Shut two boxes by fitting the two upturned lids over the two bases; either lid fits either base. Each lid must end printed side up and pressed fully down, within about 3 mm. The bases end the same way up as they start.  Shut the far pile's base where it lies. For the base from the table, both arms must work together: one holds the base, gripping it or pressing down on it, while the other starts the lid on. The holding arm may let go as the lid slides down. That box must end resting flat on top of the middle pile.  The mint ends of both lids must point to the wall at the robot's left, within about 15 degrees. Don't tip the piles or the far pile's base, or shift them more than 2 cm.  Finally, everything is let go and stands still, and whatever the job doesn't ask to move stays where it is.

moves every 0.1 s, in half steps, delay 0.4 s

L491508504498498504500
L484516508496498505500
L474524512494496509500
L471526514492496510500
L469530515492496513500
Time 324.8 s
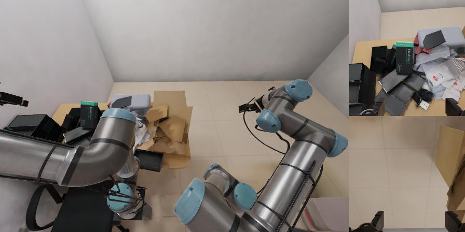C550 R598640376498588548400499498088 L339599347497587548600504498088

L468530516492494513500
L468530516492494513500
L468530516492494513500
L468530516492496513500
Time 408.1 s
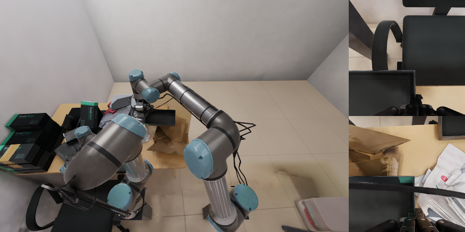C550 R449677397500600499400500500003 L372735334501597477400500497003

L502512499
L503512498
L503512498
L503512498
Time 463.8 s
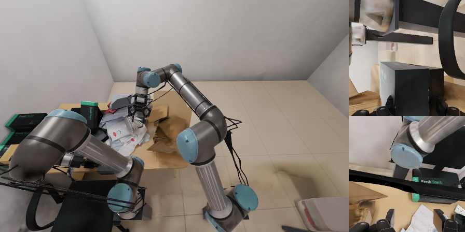C550 R440671379482581444403476496060 L375733334587549503451587498064

L493512500498500533500
L487500499501500504500
L481492500501500480500
L476484499501500458500
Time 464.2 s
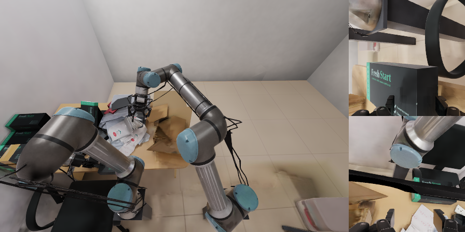C550 R440671379482581444403476496060 L374735334575566503434575498064

L468480499503500446500
L469478489504494445500
L471480481504490445500
L476484478505488456500
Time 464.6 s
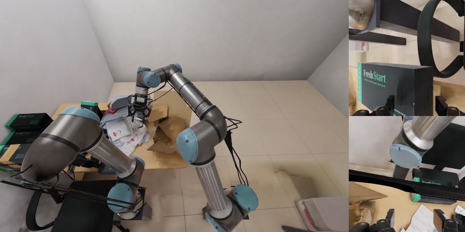C550 R440671379482581444403476496060 L373736334571570502430572498064

L481488472503486465500
L487490466503482472500
L488492460504480476500
L490492456505478478500
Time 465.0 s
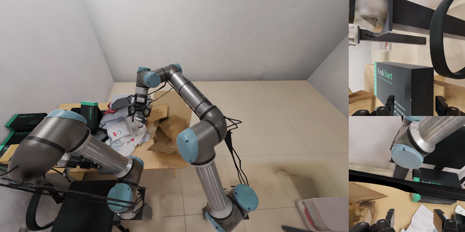C550 R440671379482581444403476496060 L370734334584554504446584498064

L493494464503482483500
L493496464503482483500
L494496466503484483500
L494496466502482482500
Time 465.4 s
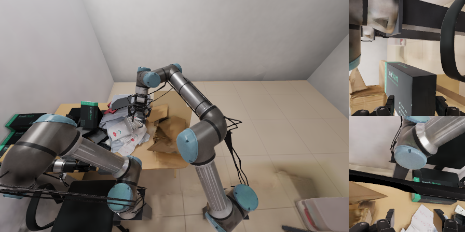C550 R440671379482581444403476496060 L368732330590541510459591496064

L492498467504482481500
L494498468503484483500
L494498476503486486500
L495504482505488485500
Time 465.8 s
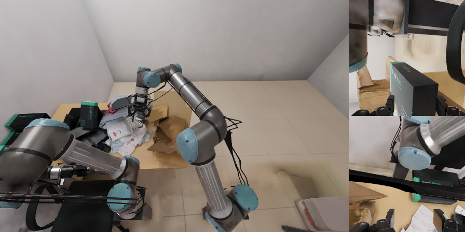C550 R440671379482581444403476496060 L367731325592533519467594494064

L496510486505490482500
L496514491507490481500
L497516492507490481500
L497516492505490482500
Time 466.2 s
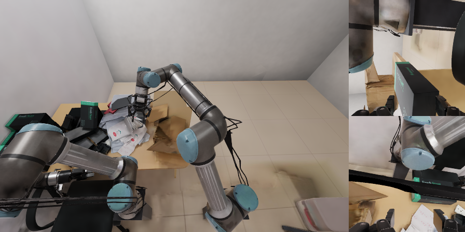C550 R440671379482581444403476496060 L366731321593527525474596493064

L498514494505492485500
L498514497505492485500
L499512498504494488500
L499512498504494488500
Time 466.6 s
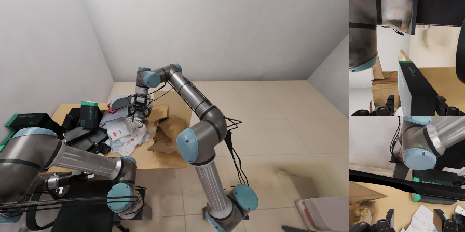C550 R440671379482581444403476496060 L366732320594520529481598494064

L499512498505496490500
L497510499503496491500
L498510501503496491500
L498510501502496492500
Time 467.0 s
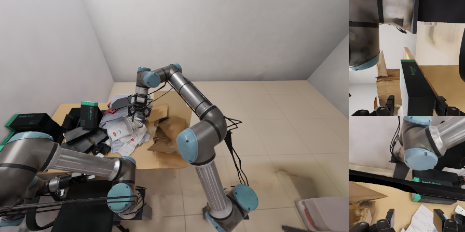C550 R440671379482581444403476496060 L366734319594513533488599496064

L498508501503498493500
L498508501503498493500
L498508501503498493500
L499508498503498493500
